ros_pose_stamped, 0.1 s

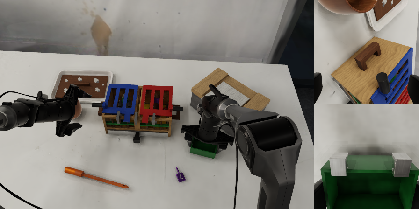R 330 -188 29, 0 1 -100, -20 -98 -1, 84. L 376 222 125, 61 -35 -71, 65 -27 70, 99. Camera -152 -69 821, 63 5 -77, 8 -100 0
right_pose: {position: {x: 0.3296, y: -0.1885, z: 0.0293}, orientation: {x: -0.995, y: 0.102, z: 0.001, w: 0.004}}
right_gripper: {position: 0.0838}
left_pose: {position: {x: 0.3757, y: 0.2216, z: 0.1249}, orientation: {x: 0.778, y: 0.498, z: 0.177, w: 0.340}}
left_gripper: {position: 0.0990}

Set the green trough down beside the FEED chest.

right_pose: {position: {x: 0.3266, y: -0.1893, z: 0.0233}, orientation: {x: -0.995, y: 0.102, z: 0.006, w: 0.008}}
right_gripper: {position: 0.0994}
left_pose: {position: {x: 0.3752, y: 0.2312, z: 0.1303}, orientation: {x: 0.799, y: 0.463, z: 0.260, w: 0.283}}
left_gripper: {position: 0.0994}
